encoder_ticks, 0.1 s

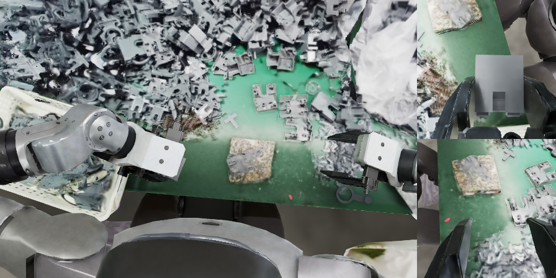R joints 11 -63 -5 -2 27 -6 74, 173 -199 85, 14 76 -64, 98 -19 0, 53. L joints -47 79 -50 -50 -36 41 -51, 135 68 98, -18 -50 -85, -96 29 3, 38. Camera 80 -3 723, 16 1 -99, 8 -100 0
2169,1331,1992,2030,2353,1978,2895,53,1512,2949,1477,1485,1642,2513,1473,38

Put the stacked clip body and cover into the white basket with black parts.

2169,1331,1992,2030,2353,1978,2895,54,1666,3217,1554,1536,1605,2180,1454,27
